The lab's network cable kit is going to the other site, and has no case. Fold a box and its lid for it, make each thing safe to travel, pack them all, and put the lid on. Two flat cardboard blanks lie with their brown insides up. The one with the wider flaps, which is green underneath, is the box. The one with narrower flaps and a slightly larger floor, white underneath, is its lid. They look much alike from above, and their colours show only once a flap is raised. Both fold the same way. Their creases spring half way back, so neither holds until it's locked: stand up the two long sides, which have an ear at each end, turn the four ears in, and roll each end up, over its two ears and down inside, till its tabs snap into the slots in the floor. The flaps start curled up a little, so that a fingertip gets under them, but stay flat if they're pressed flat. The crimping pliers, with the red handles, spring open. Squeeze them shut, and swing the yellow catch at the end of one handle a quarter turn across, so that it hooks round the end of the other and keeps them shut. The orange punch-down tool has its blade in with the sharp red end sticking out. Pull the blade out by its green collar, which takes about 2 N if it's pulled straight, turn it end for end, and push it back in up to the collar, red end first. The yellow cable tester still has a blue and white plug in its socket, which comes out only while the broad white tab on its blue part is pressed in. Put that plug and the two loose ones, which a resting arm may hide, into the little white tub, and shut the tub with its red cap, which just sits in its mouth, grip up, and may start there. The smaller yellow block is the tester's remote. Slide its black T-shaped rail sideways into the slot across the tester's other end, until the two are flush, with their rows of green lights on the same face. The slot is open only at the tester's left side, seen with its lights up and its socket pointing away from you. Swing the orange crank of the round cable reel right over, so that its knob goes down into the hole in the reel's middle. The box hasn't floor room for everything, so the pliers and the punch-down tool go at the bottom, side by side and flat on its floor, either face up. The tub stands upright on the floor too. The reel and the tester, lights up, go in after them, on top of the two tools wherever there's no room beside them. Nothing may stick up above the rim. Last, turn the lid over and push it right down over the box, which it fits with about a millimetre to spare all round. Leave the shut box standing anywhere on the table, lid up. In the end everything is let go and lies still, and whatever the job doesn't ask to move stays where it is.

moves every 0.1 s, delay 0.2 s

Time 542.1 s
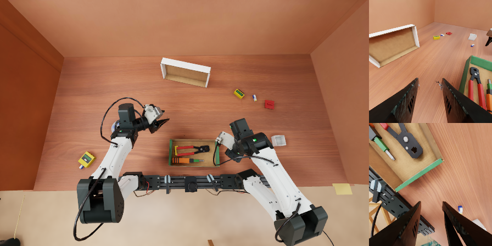C573 R562696275495600505560499580043 L483683315577544546552499415044

R535497512498509500506
R536494514500509500506
R538493515501510499500
R540494515501511499506
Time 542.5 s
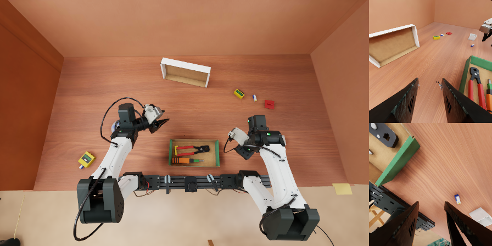C573 R574697277496600502572501570049 L483683315577544546552499415044

R542495515501511498506
R541496513500511498500
R541496512500511498506
R543496513500513498506
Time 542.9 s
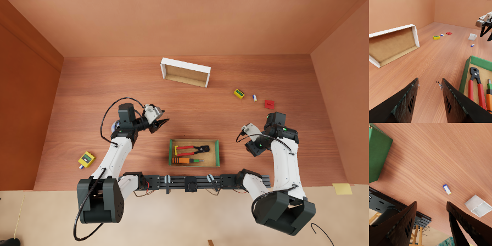C573 R587696280497600502582501557056 L483683315577544546552499415044

R541496512500512498500
R537497511500512499500
R534497510500511499500
R533497510500512499506
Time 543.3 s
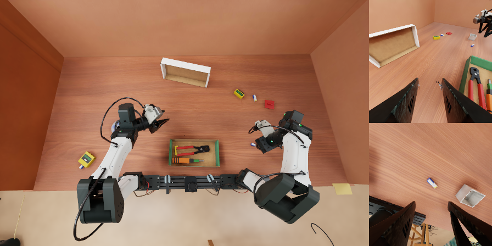C573 R599696283499600502591500542061 L483683315577544546552499415044

R533497510500512499506
R538497510500515499508
R543498511500517499506
R542498511500517499500
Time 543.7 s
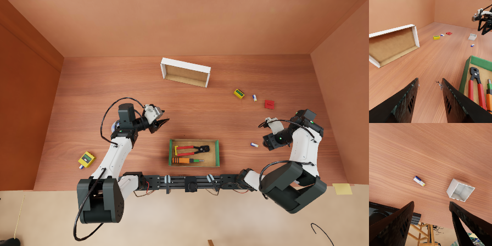C573 R609696285499600502595500531068 L483683315577544546552499415044

R537499509500515499506
R531498508500513499505
R527498507500512499500
R523499506500510499500
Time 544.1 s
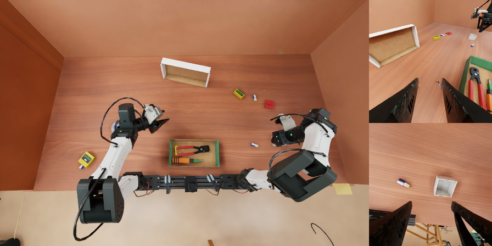C573 R622696288500600502599499514076 L483683315577544546552499415044

R520499504499509500500
R517500504499508500500
R516500503499507500500
R512500502499506500500
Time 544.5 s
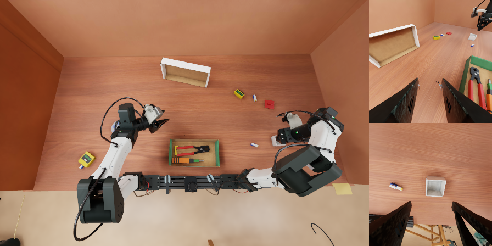C573 R627696290501600502600499507076 L483683315577544546552499415044

R506499501499503500500
R500499501500501501500
R498500501
R498500501
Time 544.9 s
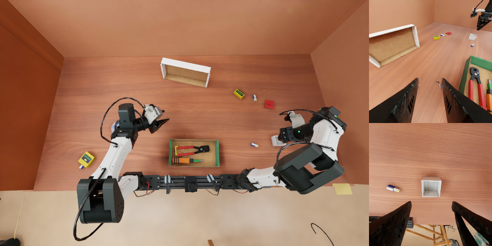C573 R629696290502600502600498504076 L483683315577544546552499415044

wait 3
R500515497498502502500
R502528495497504502500
R501534494496504503500
R499535493496503504500
R500530494497503502500
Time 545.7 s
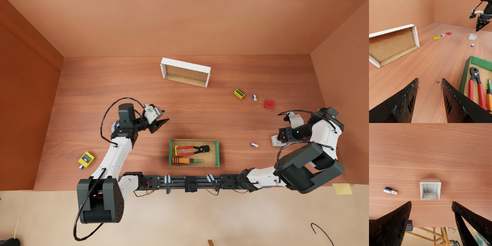C573 R629701290501600501600499502076 L483683315577544546552499415044

R500522495498502502500
R499520494498502502500
R500519496
R499519495498501502500
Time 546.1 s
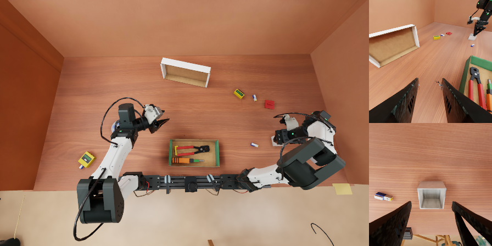C573 R629708290501600501600499501076 L483683315577544546552499415044

R499518495498501502500
R499514495
R499506499500500501500
R500499503501498500500
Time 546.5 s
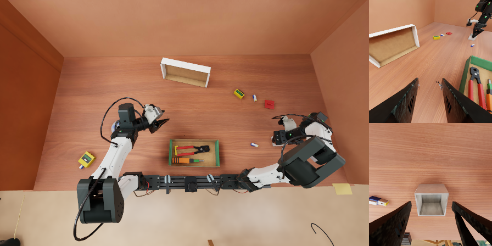C573 R629711290500600500600500500076 L483683315577544546552499415044

R500499503
R501499503
R501499502
R502499502
R502499502
R502499502
R502499502
R502499502
R502499502
R502499502
R502499502
R502499502
R502499502
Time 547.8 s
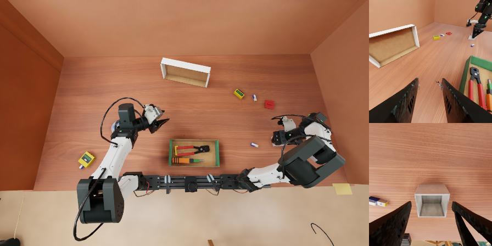C573 R629711290500600500600500501076 L483683315577544546552499415044

R501500501501500499460
R501500501501500499460
R500500500500500500460
R499501499500500500460
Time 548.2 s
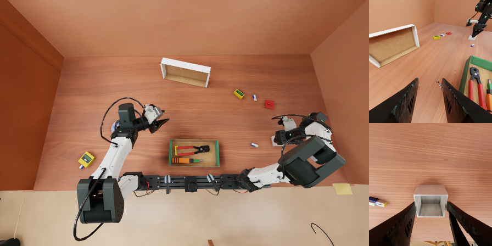C573 R630711290501600501600499501051 L483683315577544546552499415044

R499501499500501500460
R499501499500501500460
hold
hold
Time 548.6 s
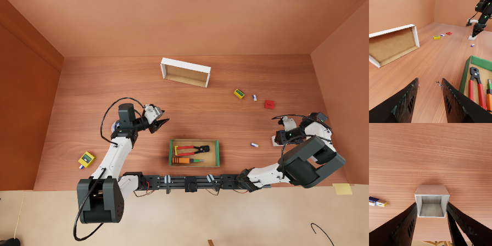C573 R630711290501600501600499501051 L483683315577544546552499415044

R502477500501499499490
R505454500501499497490
R495442502502491496490
R486443503503483495490
R471466494500479499490
R464486490498477501490
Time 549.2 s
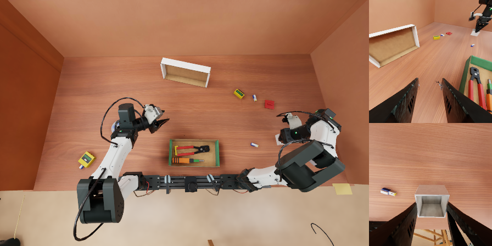C573 R628697289502600502600498507051 L483683315577544546552499415044

R464499486496480503490
R458504482495480504490
R455504484496479503490
R461503486497482502490
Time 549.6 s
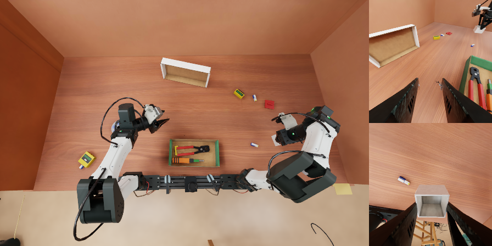C573 R619693288502600501597498526051 L483683315577544546552499415044

R462503486497482502490
R459505484496482502490
R462505485496484502490
R462504485497484502490
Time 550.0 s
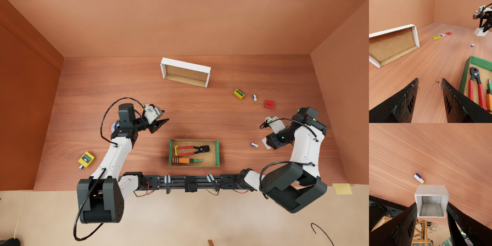C573 R607693285501600500590499544051 L483683315577544546552499415044

R460505484497483502490
R463505484497485502490
R463504484497485502490
R460505484496485503490
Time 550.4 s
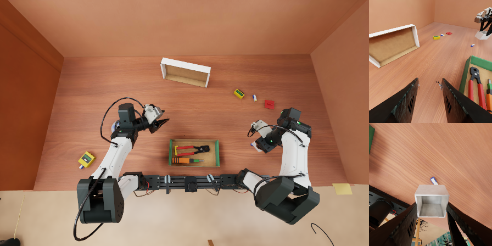C573 R593693282500600500578500562051 L483683315577544546552499415044

R462506484496487503490
R462506484497488504490
R459506482496487504490
R462505482496488504490
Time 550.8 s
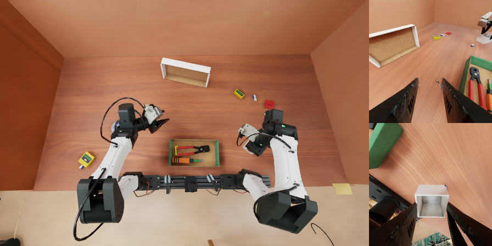C573 R583693280500600499566501575051 L483683315577544546552499415044

R461505482496488504490
R459506481495487503490
R465506481495490503490
R464505483495491503490
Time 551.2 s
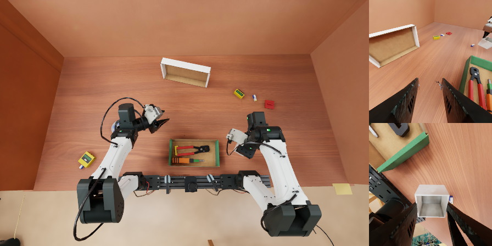C573 R571694277499600498550502587051 L483683315577544546552499415044

R462505485495490502490
R464505487495490502490
R463503488495491502490
R460499490497490503490
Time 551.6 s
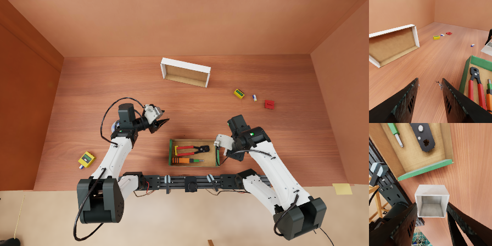C573 R559695273499600496533504594051 L483683315577544546552499415044

R461497492498490503490
R465497492499492503490
R470499492498493502490
R475499492498494502490
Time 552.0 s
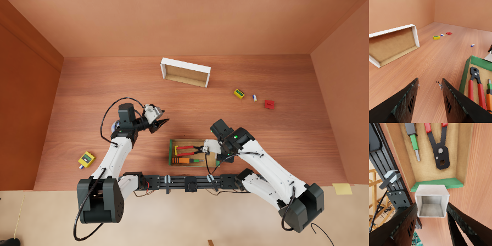C573 R546695270499600494516506599051 L483683315577544546552499415044

R479499493497496502490
R482499493498497502490
R484499494498497502490
R486499494498498502490
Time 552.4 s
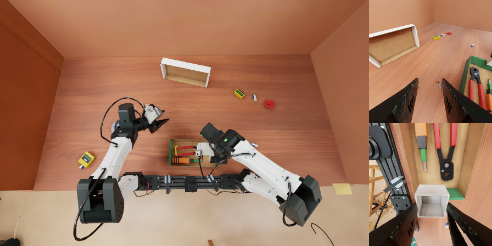C573 R540695269499600494508506599051 L483683315577544546552499415044

R492500495498499501490
R498501495
R502502494498500499490
R502503494
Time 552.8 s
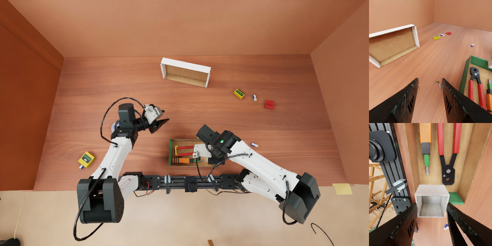C573 R538695268499600494505506600051 L483683315577544546552499415044

R502503494
R502503494
R502503494
R502503494
R502503495
R502502496
R501501497
R501501497
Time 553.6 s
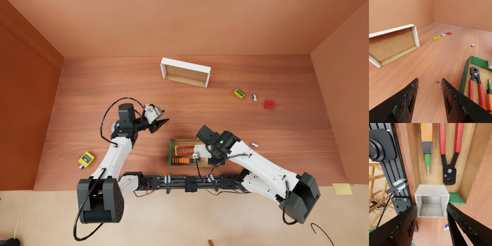C573 R538696268499600493504507600051 L483683315577544546552499415044

R501501497
R501501497
R501501497
R500500498
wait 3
R498509495498500500490
R497518492497499499490
R498524493497500498490
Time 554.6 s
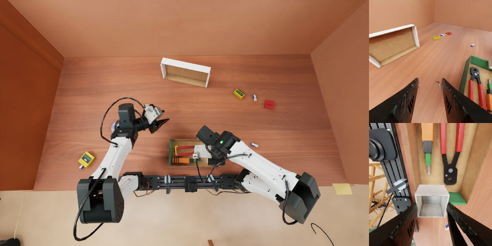C573 R538696267500600492505508600051 L483683315577544546552499415044

R499526496498500498490
R500524498
R501520498
R501517499
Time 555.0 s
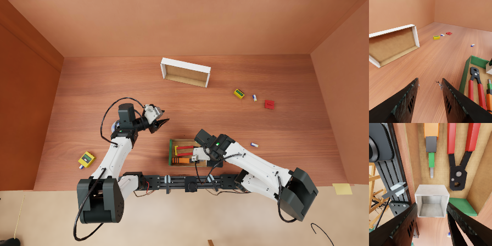C573 R537703265501600491504509599051 L483683315577544546552499415044

R501514499
R500512500
R500511500
R500509500
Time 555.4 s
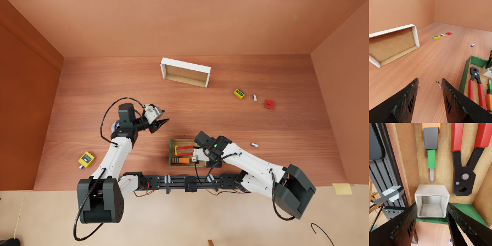C573 R538709265501600490504510599051 L483683315577544546552499415044

R500504502501500500490
R500500504502499500490
R500501504
R500501504
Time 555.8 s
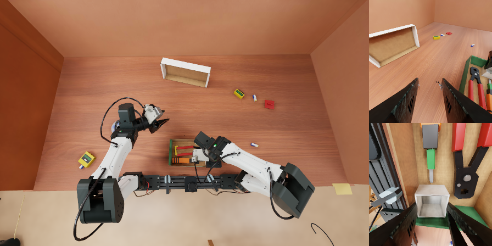C573 R537710265501600490504510599051 L483683315577544547552499415044

R500501504
R500501504
R500501504
R500501504
R500501504
R502500502
R502500501
R502500501
R502500501
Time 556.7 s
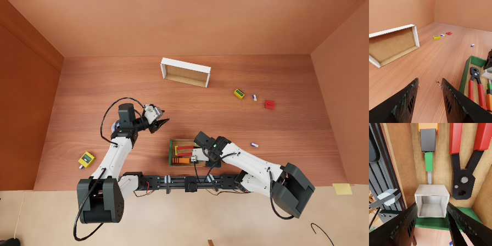C573 R537710265500600492503508600051 L483683315577544547552499415044

R502500500
R502500500
hold
R502500501
R502500500
hold
R502500500500500500514
R502500500500500500506
R502500500500500500505
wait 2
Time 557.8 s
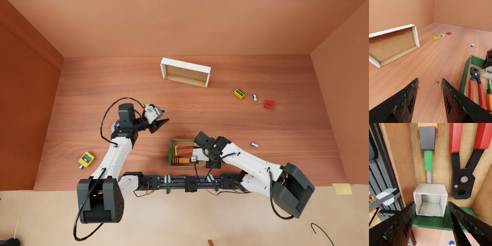C573 R537710266500600492503508600059 L483683315577544547552499415044

hold
hold
hold
hold
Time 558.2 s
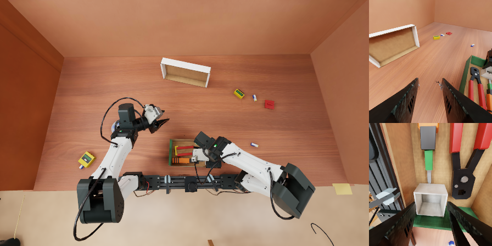C573 R537710265500600492503508600057 L483683315577544547552499415044

R499487500
R497474501500501501500
R492463504502501503500
R487458507503501506500
R500453511504502504500
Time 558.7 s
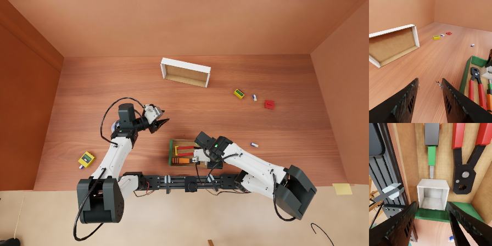C573 R538705265501600491503509600057 L483683315577544547552499415044

R514450515504504502500
R524467516504505502495
R528487516504504501495
R533501511502503499495
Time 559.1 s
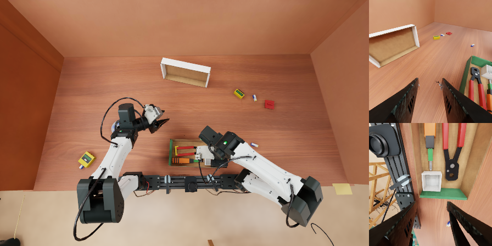C573 R541692266500600492507508599056 L483683315577544547552499415044

R537507506499503497500
R540507507500503497493
R541506510501503498494
R542505513502502498500
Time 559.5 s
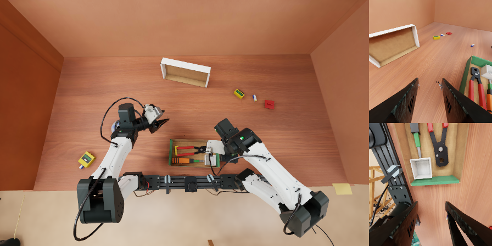C573 R552692271498600495516505599050 L483683315577544547552499415044

R530503509
R529504509500499499495
R533505511500501499495
R539507513499502499500
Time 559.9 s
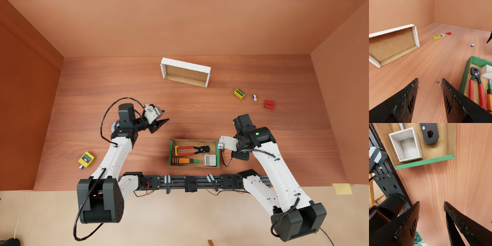C573 R565693274500600497523503597045 L483683315577544547552499415044

R529506508
R527504509499499499500
R529501513501500500500
R534500517502502499495
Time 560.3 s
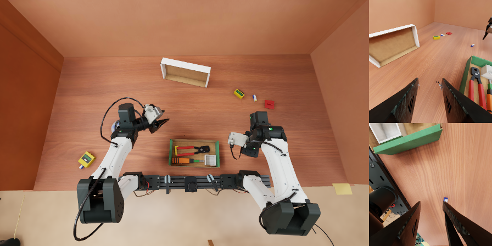C573 R576694277500600497529502596042 L483683315577544547552499415044

R535497520504501499495
R532503518503501499500
R527509512501500500500
R521512507500500501500
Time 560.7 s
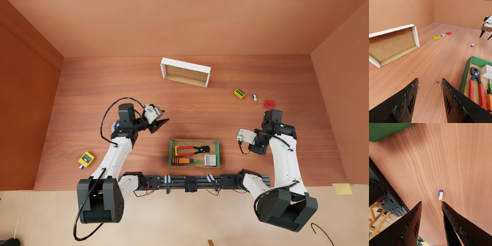C573 R586696281500600499534501594037 L483683315577544547552499415044

R516512504
R512512502498500502500
R508512499497500502500
R506511499498500502500
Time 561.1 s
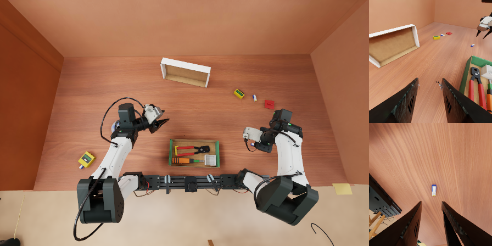C573 R594699284501600501536498593037 L483683315577544547552499415044

R506510499
R504508499498501502500
R502503502499500502500
R500498504501500501500
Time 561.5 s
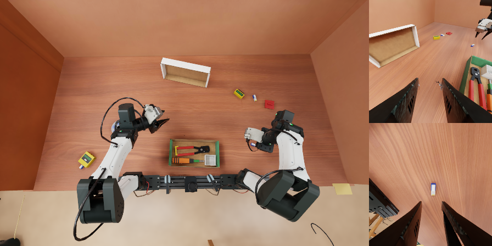C573 R596702284501600500536499593037 L483683315577544547552499415044

R500497505
R500498505
R500498505
R500498505
R500498505
R500498505
R500498505
R500498504
R500498504
R500499503
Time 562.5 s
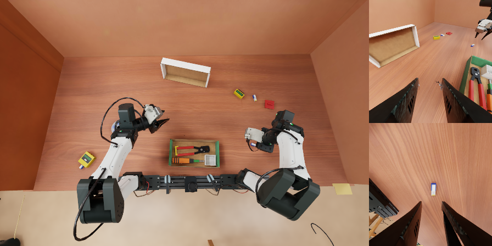C573 R596702284500600500536500593037 L483683315577544547552499415044

R501499502
R501499502
R501499502
R501499502
R501499502
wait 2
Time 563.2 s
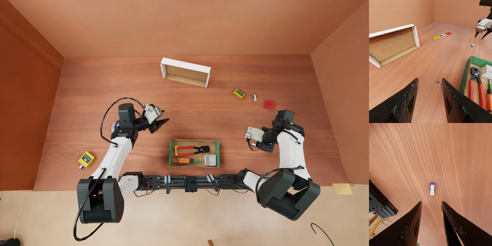C573 R596701285500600501536499593037 L483683315577544547552499415044

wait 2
R501515498499501501500
R501527497498501501500
R499532493496501502500
R495532487494500503500
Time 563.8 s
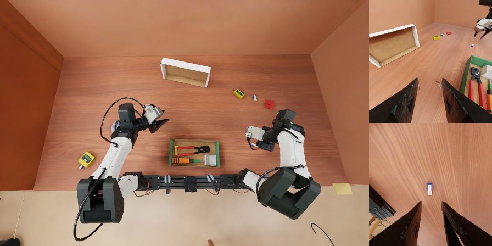C573 R598703287501600503536497593037 L483683315577544547552499415044

R496528489496500502500
R495521489496499502500
R494519489496499501500
R495518491497499501500
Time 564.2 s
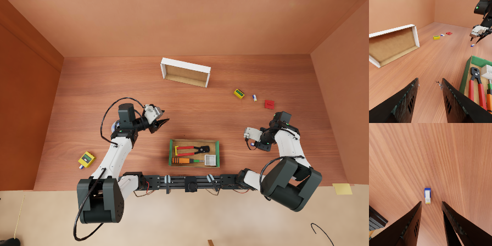C573 R598712287500600501537499593037 L483683315577544547552499415044

R495518490497500501500
R494516489497500501500
R494514489497500501500
R495508493498499501500
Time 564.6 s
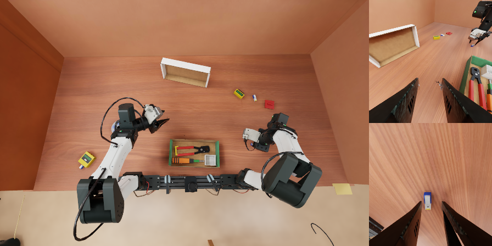C573 R598715287500600502537499593037 L483683315577544547552499415044

R496503496499499500500
R496501497
R496502497
R496502497
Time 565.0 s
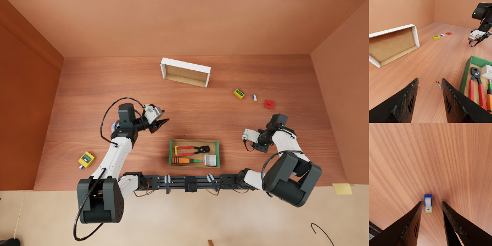C573 R598716287500600502537499593037 L483683315577544547552499415044

R497502496
R497502496
R497502496
R497502496
R497502497
R496502497
R496502497
R497502496
R497502496
R497502496
R497502496499499500462
R497502496499499500462
R497502496499499500486
R497502496499499500488
R497501496499499500488
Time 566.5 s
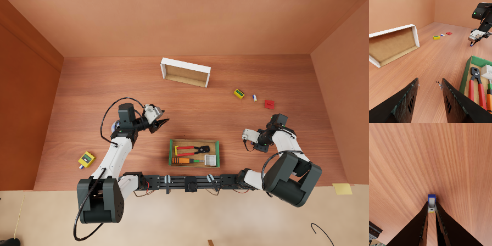C573 R598716287500600502537499593012 L483683315577544547552499415044

R497502496499499500488
R497502496
R497501496
R497479498501501499490
R497456499502502498490
R490439502504507498490
R483435505506512497490
R472453498504518498490
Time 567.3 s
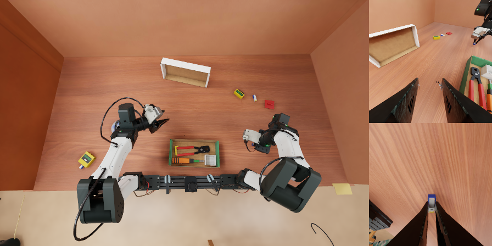C573 R597708284499600500538501593012 L483683315577544547552499415044

R467468495503524499490
R475483494502521500490
R475494490500523500490
R470502485498523501490
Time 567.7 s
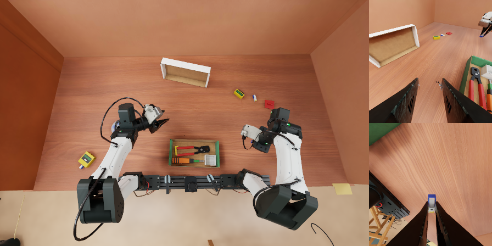C573 R587693283500600503551497586013 L483683315577544547552499415044

R470506482497522501490
R467508479496525501490
R464506480497528500490
R460505479498531500490
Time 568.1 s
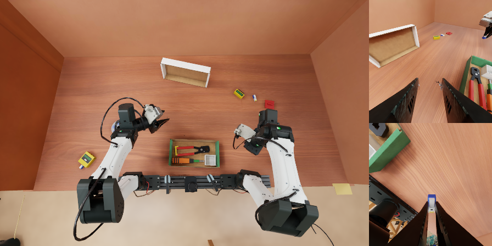C573 R579693281500600503563497577013 L483683315577544547552499415044

R460505479498535500490
R461505481497537499490
R461506482497538499490
R476506486497530498490
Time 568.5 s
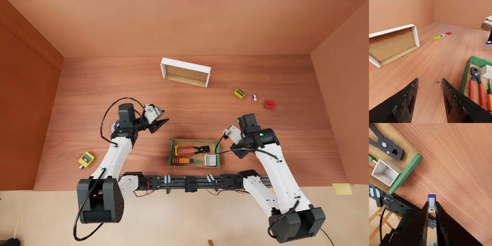C573 R562693276499600503580499560013 L483683315577544547552499415044

R477503490498529499490
R471499493500528500490
R472497496501524500490
R469496497503526501490
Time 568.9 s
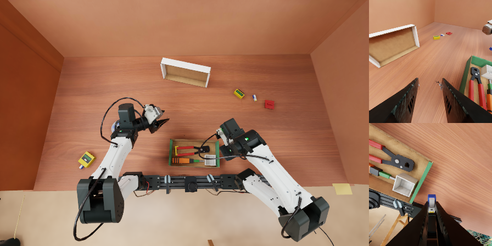C573 R554694272500600501591500541013 L483683315577544547552499415044

R468497495502526500490
R471498494502524500490
R476499496502522500490
R480498497502519500490
